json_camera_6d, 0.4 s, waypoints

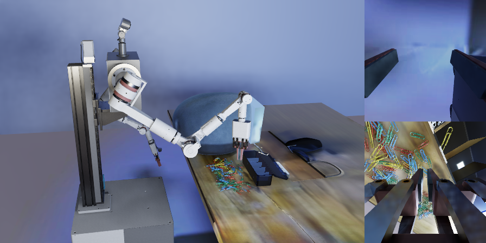R 291 178 1816, 0 96 29, 91 12 -39, 7. L -169 313 2667, 30 88 38, 18 34 -92, 78. Base. Camera 873, 0 -94 -34
{"right": {"position": [0.291, 0.178, 1.816], "rotation": [0.410, -0.259, 0.874, 0.912, 0.121, -0.392], "gripper": 0.007}, "left": {"position": [-0.169, 0.313, 2.667], "rotation": [0.937, -0.345, 0.059, 0.182, 0.337, -0.924], "gripper": 0.078}, "base": [0.000, 0.000, 0.000]}

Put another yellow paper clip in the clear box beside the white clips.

{"right": {"position": [0.217, 0.224, 1.793], "rotation": [-0.040, -0.216, 0.976, 0.999, -0.039, 0.032], "gripper": 0.006}, "left": {"position": [-0.169, 0.313, 2.667], "rotation": [0.937, -0.345, 0.059, 0.183, 0.337, -0.924], "gripper": 0.078}, "base": [0.000, 0.000, 0.000]}
